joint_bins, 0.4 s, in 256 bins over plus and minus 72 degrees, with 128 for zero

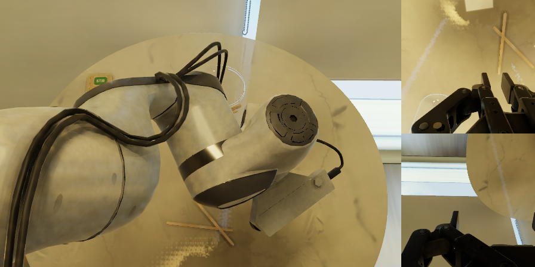R joints -5 -63 -7 -162 -2 126 -10, 342 -362 376, 45 1 -89, -1 100 1, 88. L joints -49 7 0 -132 19 139 -101, 363 -62 133, 16 14 -98, -59 81 2, 21. Camera -3 -2 958, 51 0 -86, 0 -100 0

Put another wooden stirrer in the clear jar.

128 128 128 128 128 128 128 255 118 139 127 128 155 124 92 64
